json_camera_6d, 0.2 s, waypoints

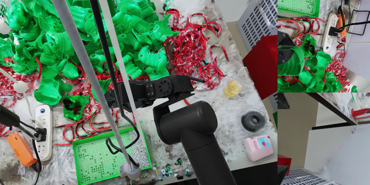R 666 -243 801, -28 -50 82, 94 -32 13, 108. L -98 24 657, -76 15 63, -14 -99 6, 7. Camera 773, 0 -36 -93
{"right": {"position": [0.666, -0.243, 0.801], "rotation": [-0.197, -0.809, -0.553, 0.940, -0.315, 0.127], "gripper": 0.108}, "left": {"position": [-0.098, 0.024, 0.657], "rotation": [-0.628, 0.040, -0.777, -0.142, -0.988, 0.065], "gripper": 0.007}}

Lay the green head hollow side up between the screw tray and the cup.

{"right": {"position": [0.666, -0.243, 0.801], "rotation": [-0.197, -0.809, -0.553, 0.940, -0.315, 0.127], "gripper": 0.108}, "left": {"position": [-0.063, 0.037, 0.653], "rotation": [-0.667, -0.050, -0.743, -0.047, -0.993, 0.109], "gripper": 0.000}}
